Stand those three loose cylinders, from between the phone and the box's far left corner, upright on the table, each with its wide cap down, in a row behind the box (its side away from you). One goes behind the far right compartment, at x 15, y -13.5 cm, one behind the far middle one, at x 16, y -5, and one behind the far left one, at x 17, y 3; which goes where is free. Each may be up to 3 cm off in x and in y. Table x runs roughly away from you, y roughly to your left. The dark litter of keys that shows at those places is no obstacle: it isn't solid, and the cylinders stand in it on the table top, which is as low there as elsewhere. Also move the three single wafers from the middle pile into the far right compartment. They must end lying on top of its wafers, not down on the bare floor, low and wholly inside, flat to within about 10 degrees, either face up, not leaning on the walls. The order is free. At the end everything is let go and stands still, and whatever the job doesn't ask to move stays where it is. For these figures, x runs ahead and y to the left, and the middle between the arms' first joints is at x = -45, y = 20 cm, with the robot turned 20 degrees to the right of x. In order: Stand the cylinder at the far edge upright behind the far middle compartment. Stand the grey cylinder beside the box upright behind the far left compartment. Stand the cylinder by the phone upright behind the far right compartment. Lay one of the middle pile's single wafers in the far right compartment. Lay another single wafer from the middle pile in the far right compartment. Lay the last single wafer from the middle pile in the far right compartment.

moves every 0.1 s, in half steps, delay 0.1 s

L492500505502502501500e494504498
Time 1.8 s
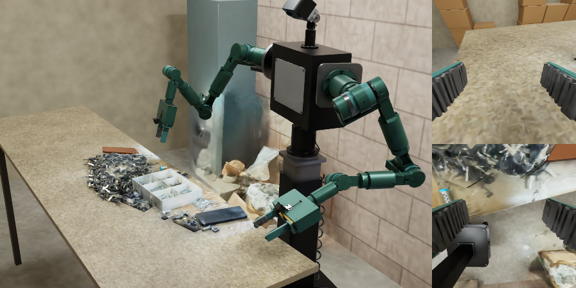C520 R437696787477596487466505594080e488675828 L536697579414539467465502594080e666672628

L469498527511504506500e484514490
L440500553522508510500e465526479
L413498579529514513500e445538469
L391492605538520514500e425546462
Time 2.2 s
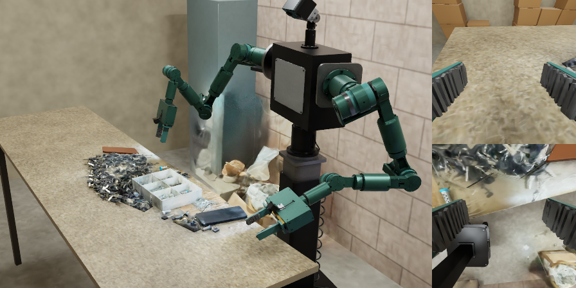C520 R437696787477596487466505594080e487675828 L528698586411539474469491595080e661676625

L378486628540526513500e407550453
L373480649543532510500e388548444
L377474666541536504500e371542440
L387472674539538497500e358532435
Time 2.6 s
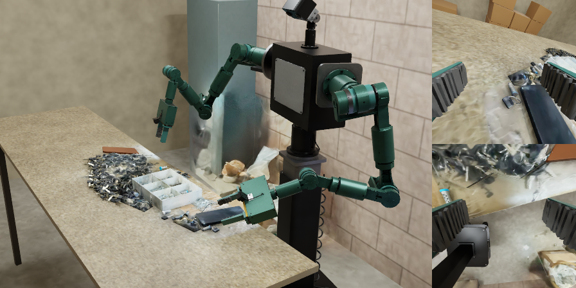C520 R437696787477596487466505594080e487675828 L499696619407536508492458590080e637686613

L405476670533540491500e348516431
L422482659525540484500e343500429
L441494638515536478500e342482431
L455506609506532472500e345464430
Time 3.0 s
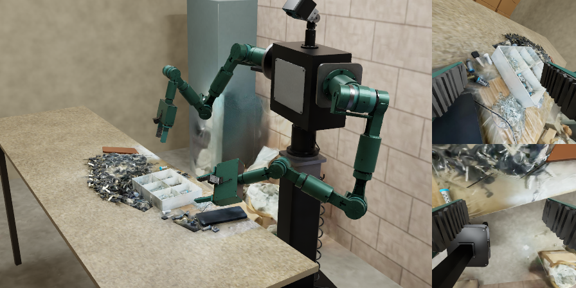C520 R437696787477596487466505594080e487675828 L484694649417541537508442581080e610687601

L467518573499526468500e352446433
L470524534492516465500e363432437
L472528500487508465500e377422442
L473526469485500467500e395414444
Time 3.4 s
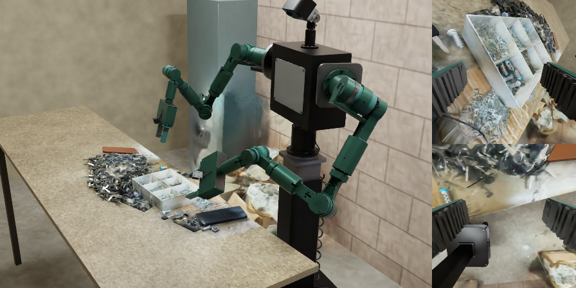C520 R437696787477596487466505594080e487675828 L477699661436560548505441581080e580676587

L475522442482494468500e410412450
L476512427483488472500e426414458
L480504422484484475500e441418463
L483496425487484478500e453428470
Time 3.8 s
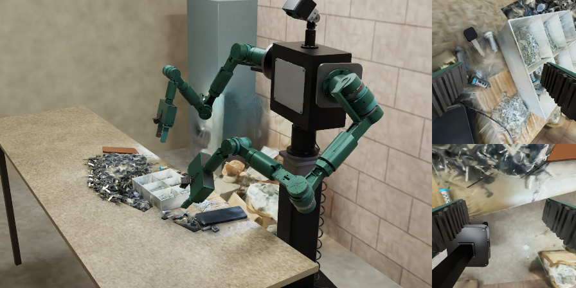C520 R437696787477596487466505594080e487675828 L471703649450579536487453587080e562659577

L487492436489484483500e466440477
L492494452493488489500e478456484
L497496473496494492500e489474490
L499498491e495490496
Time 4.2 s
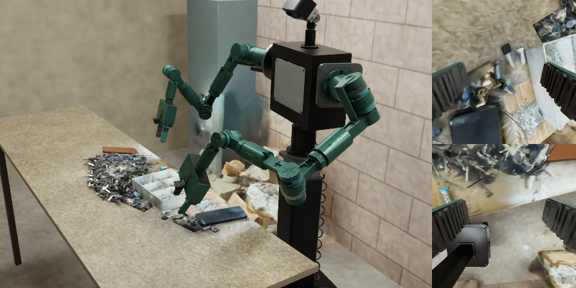C520 R437696787477596487466505594080e487675828 L469702635456587524473462588080e555647573

hold
L504502506
L504502506
L503502503
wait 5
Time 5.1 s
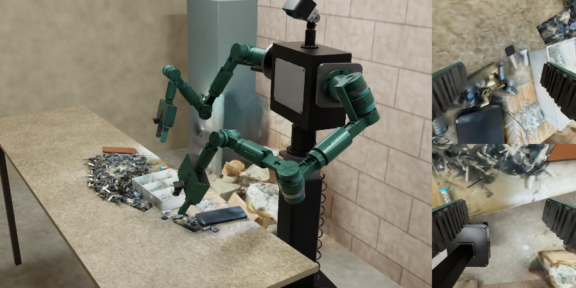C520 R437696787477596487466505594080e487675828 L469702635457587524472462588080e553645574

L496510505492500488460
L491522512486502476460
L489520517483502470460
L490522516483502470461
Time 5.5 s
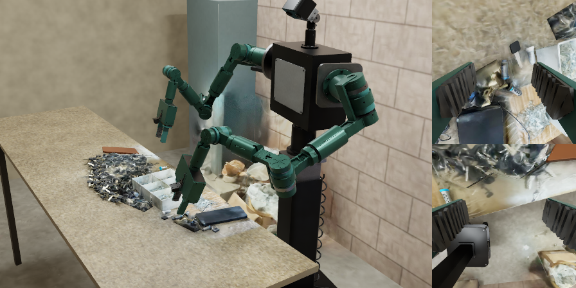C520 R437696787477596487466505594080e487675828 L468706636470594516468474591048e546641583

L489520517483502470473
L488520515483502470484
L489520517483502470494
L491518518484502473500
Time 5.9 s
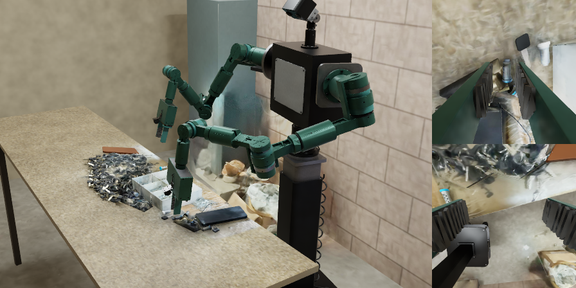C520 R437696787477596487466505594080e487675828 L466711638490599506465491593023e535635600

L494510515489502483500
L498508510496500494500
L500514506
L500514500
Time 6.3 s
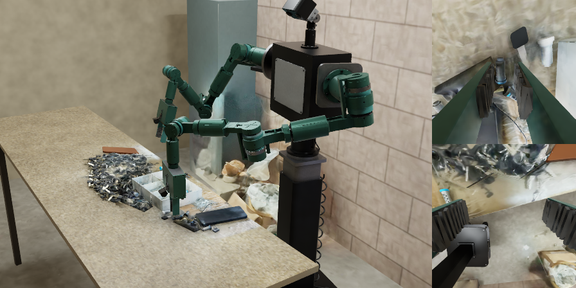C520 R437696787477596487466505594080e487675828 L465713640500600500466501594021e531630620

L500510500e503506499
L500510500
L500510500
L500510500
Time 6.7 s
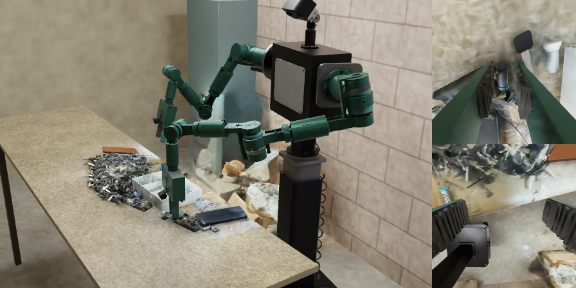C520 R437696787477596487466505594080e487675828 L465716639500600499465501594021e531631622

L500510500
L499504502
L501502503e501502492
L500500500e500502487
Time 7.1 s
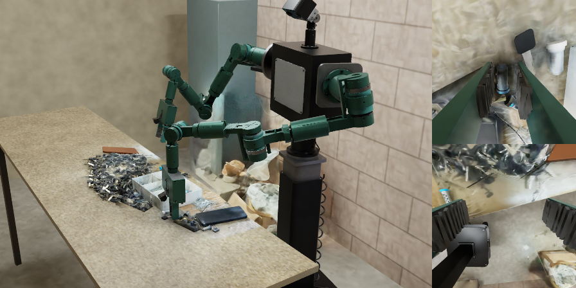C520 R437696787477596487466505594080e487675828 L465717640501600499466501594021e531631624

hold
Le501506492
Le501506492
Le502506490
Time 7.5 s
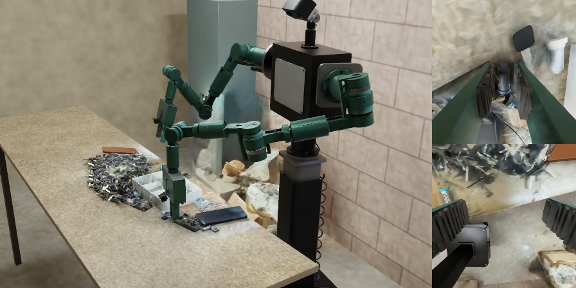C520 R437696787477596487466505594080e487675828 L465718640501600499466501594021e531631624

Le501506492
L500500500500500500495e500502489
L500500500500500500495e500502489
L500500500500500500492e502504490
L500500500500500500492e502504490
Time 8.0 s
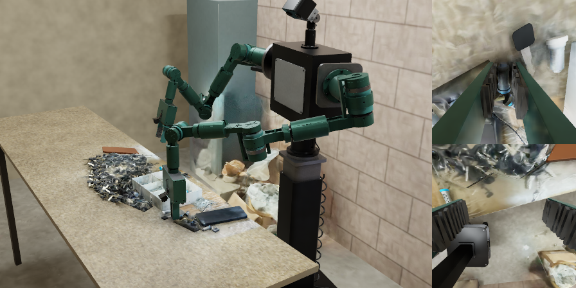C520 R437696787477596487466505594080e487675828 L465718640501600499466501594015e531631623

L500500500500500500494e502504490
L500500500500500500495e502504490
L500500500500500500495e502504490
L500500500500500500495e502504490
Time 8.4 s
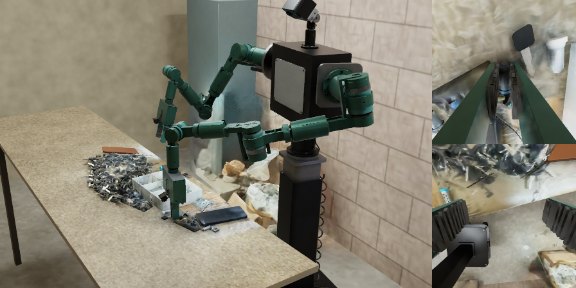C520 R437696787477596487466505594080e487675828 L465718640501600499466501594012e531631623

L500476500500500500506e497494473
L500452500e496484460
L499466497
L499490497
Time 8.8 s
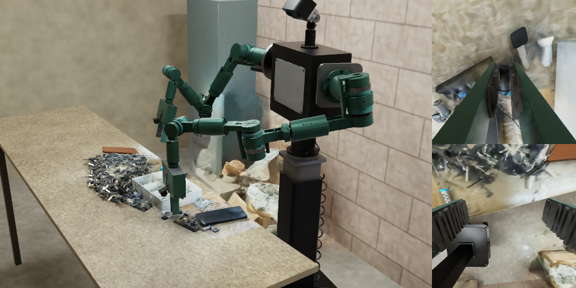C520 R437696787477596487466505594080e487675828 L465712640500600499466501594012e530629620

hold
hold
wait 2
L502502488500484500500
L504500478500468500500
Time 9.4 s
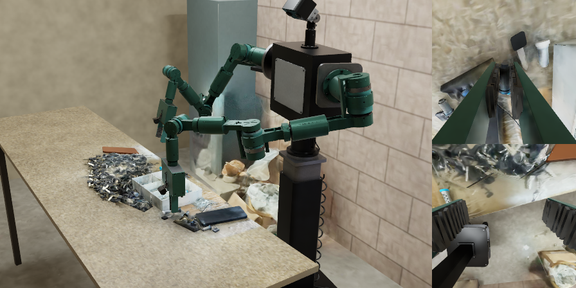C520 R437696787477596487466505594080e487675828 L465711640500600499464501593012e530628618

L506500472500464500500
L505500474500464500500
L505502474500464500500
L505502474500464500500
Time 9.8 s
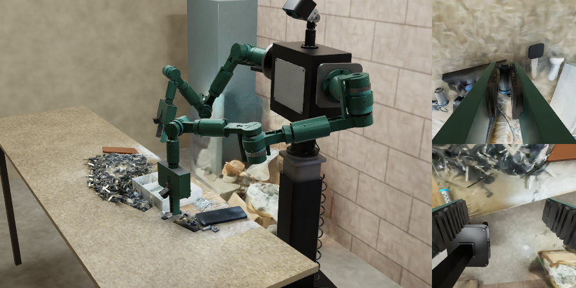C520 R437696787477596487466505594080e487675828 L466711634500600500438500578012e531629611

L503500474500464500500
L503500474500464500500
L505500476500464500500
L505500476500464500500
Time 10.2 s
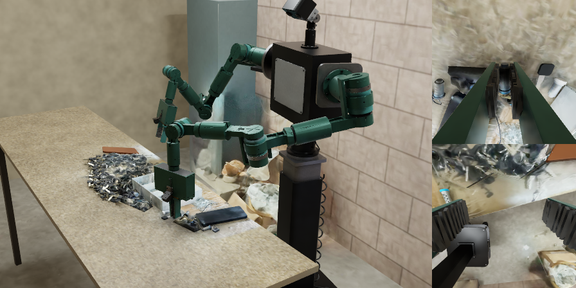C520 R437696787477596487466505594080e487675828 L467711629500600500419500558012e532630606

L504500478500464500500
L505500481500464500500
L504502482500464500500
L503502480500464500500
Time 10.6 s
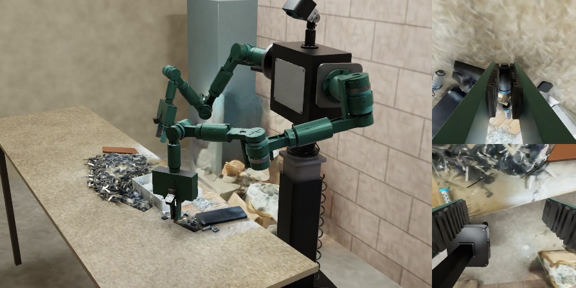C520 R437696787477596487466505594080e487675828 L468711625500600500407500537012e533631603

L502502482500464500500
L504504484500464500500
L502510488500464500500
L502512488500464500500
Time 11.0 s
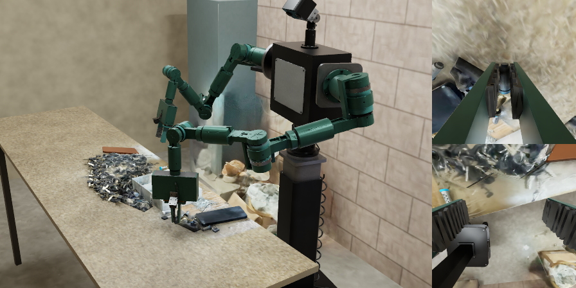C520 R437696787477596487466505594080e487675828 L468712622500600500400500507012e534632600

L503512491500464500500
L502512490500466500500
L501512492500464500500
L502510494500464500500
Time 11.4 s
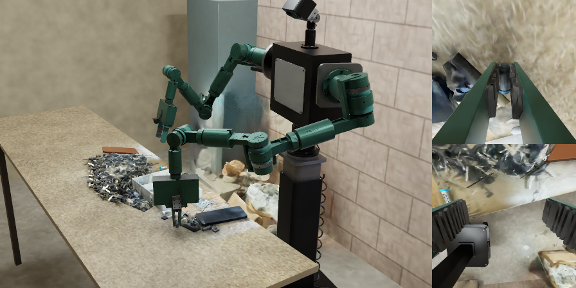C520 R437696787477596487466505594080e487675828 L469714620500600500402500483012e534633599

L501506498500464500500
L501504498500464500500
L501506498500480500500
L500510500
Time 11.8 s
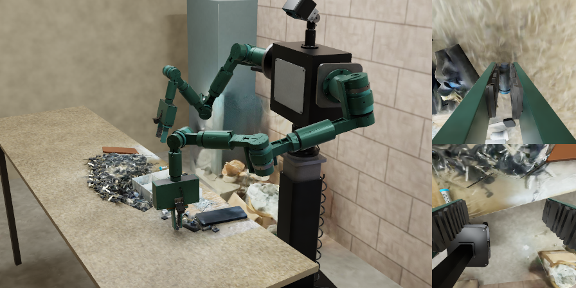C520 R437696787477596487466505594080e487675828 L469716619500600500410500457012e535634599

L500506500500500500516
L500502500500500500516
L500500500500500500510
hold
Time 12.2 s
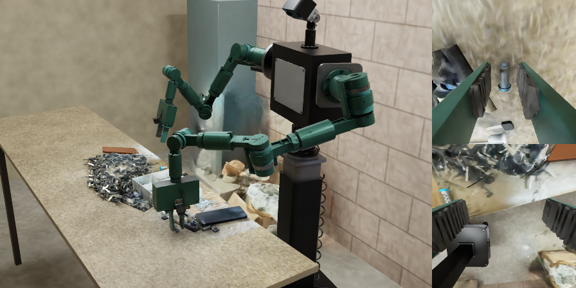C520 R437696787477596487466505594080e487675828 L469717618500600500410500457027e535635599

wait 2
L499498502504500501500
L499496502508500503500
L500496500518500509500
L499496502529500515500
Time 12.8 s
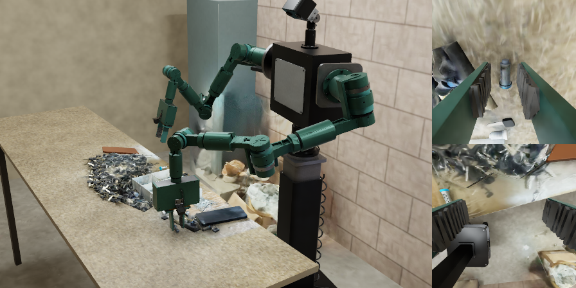C520 R437696787477596487466505594080e487675828 L469716620497600506409500458027e538636594

L499498497532500516500
L500498500533500514500
L500498500533500514500
L500498500532498516500
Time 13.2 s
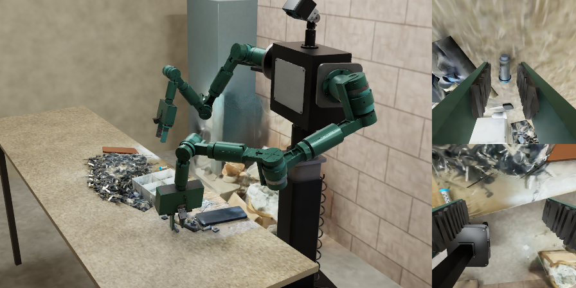C520 R437696787477596487466505594080e487675828 L468716620487595527409500458027e545641582

L501498498533498514500
L501498498533500514500
L500498500533498514500
L502498501533498514500
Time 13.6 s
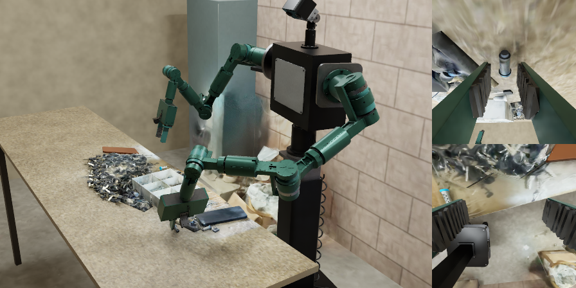C520 R437696787477596487466505594080e487675828 L468715620476582552409500458027e555648574

L502502501532498516500
L500504500533498514500
L500508500521500508500
L499508497506500502500
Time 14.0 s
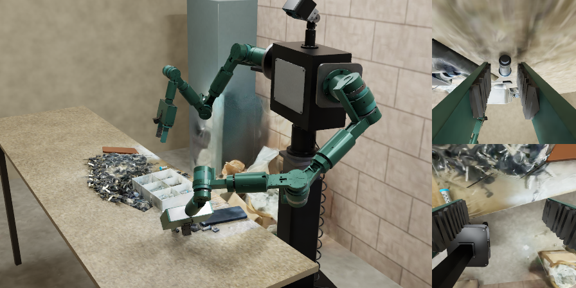C520 R437696787477596487466505594080e487675828 L468717619469568567410500457027e560653572

L501506503
L500504500
hold
hold
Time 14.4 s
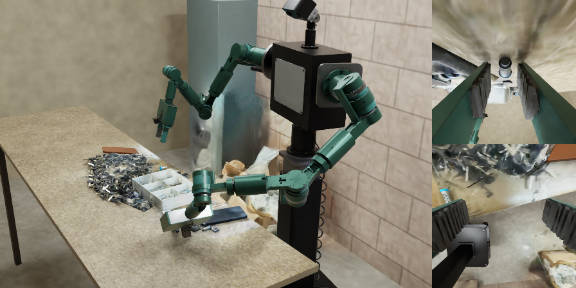C520 R437696787477596487466505594080e487675828 L468717620469567567409500458028e560654573

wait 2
L500500500500500500495
L500500500500500500495
L500498500499500502490
L500498500499500502490
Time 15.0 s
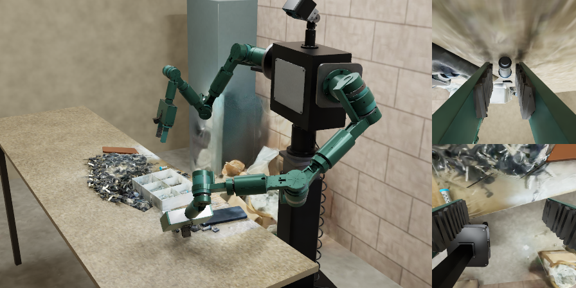C520 R437696787477596487466505594080e487675828 L468717620469567567409500458022e560654573

L501500498500498500490
L500500500500500500492
L500500500500500500493
L500498500500500500494
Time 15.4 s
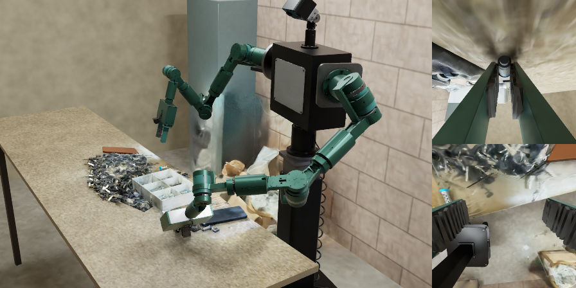C520 R437696787477596487466505594080e487675828 L468717621468567567409500458012e560654573

L500500500500500500495
L500500500500500500505
L500488500
L500476500
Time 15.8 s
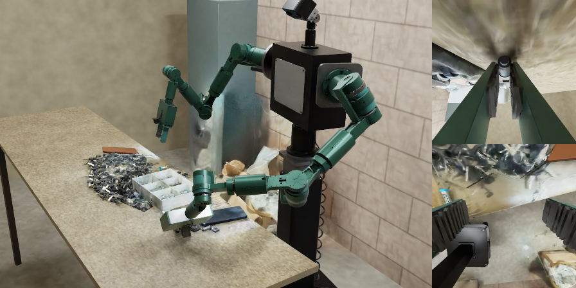C520 R437696787477596487466505594080e487675828 L468717621468567567409500458012e560653573

L498464499
L501460498
L499474497488526527500
L498492499476552553500
